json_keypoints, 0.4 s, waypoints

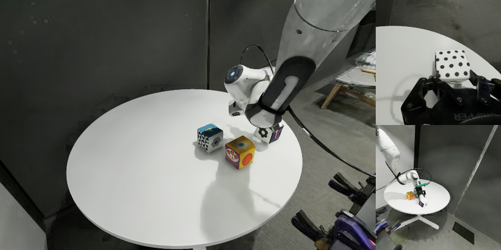R 576 -114 68, -6 -62 -78, -100 10 0, 70. Camera 197 529 549, 69 -45 -56, -57 -82 -5
{"arm": {"points": [582.5, -39.8, 162.3, 620.7, -118.3, 68.5, 531.1, -109.7, 68.0]}}

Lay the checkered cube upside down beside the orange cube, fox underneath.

{"arm": {"points": [565.1, -72.3, 204.8, 587.8, -102.4, 88.2, 537.6, -99.3, 88.5]}}
